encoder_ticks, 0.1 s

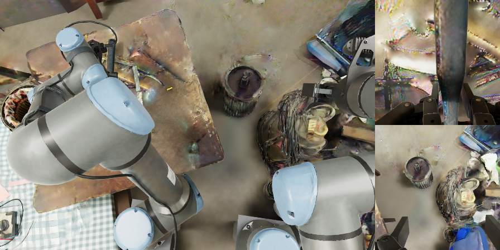R joints -73 -54 -113 -78 82 15, 371 -254 405, 45 -2 -89, -1 -100 1, 88. L joints -49 -110 -111 -50 90 31, 493 446 42, 0 -1 -100, 17 -99 1, 30. Camera 81 -15 975, 29 12 -95, 14 -99 -8
1220,1434,768,1164,2976,2221,88,1491,798,788,1485,3073,2397,30

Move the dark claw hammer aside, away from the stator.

1220,1434,768,1164,2976,2221,88,1439,829,825,1416,3073,2323,0
